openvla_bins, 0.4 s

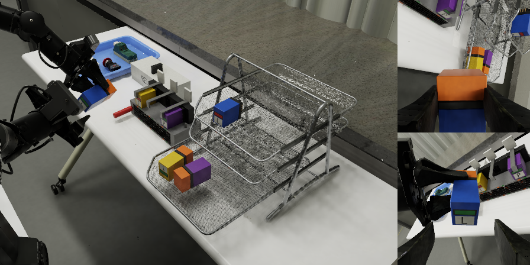R -283 -60 896, 33 -35 88, 65 76 6, 63. L -243 -106 967, 71 68 19, 57 -39 -72, 46. Camera 704, 1 -79 -61

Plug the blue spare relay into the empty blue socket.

128 128 128 128 128 128 163 127 128 128 127 128 129 76
